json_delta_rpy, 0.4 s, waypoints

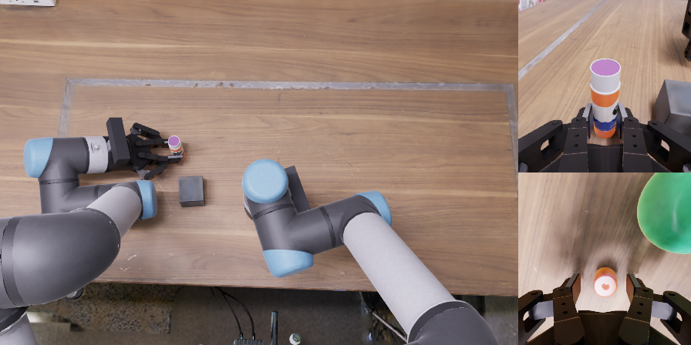R 439 42 30, 1 0 -100, -94 -34 -1, 50. L 581 244 40, 24 -83 -50, -96 -28 0, 25. Camera 158 49 1246, 30 0 -95, 2 -100 0

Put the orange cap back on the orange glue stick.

{"right": {"position": {"x": -2.2, "y": -0.5, "z": -2.0}, "rotation": {"roll": -0.1, "pitch": 0.4, "yaw": 0.0}, "grip": 0.12}, "left": {"position": {"x": 0.0, "y": 0.0, "z": 0.1}, "rotation": {"roll": -0.1, "pitch": 0.0, "yaw": 0.0}, "grip": 0.00}}
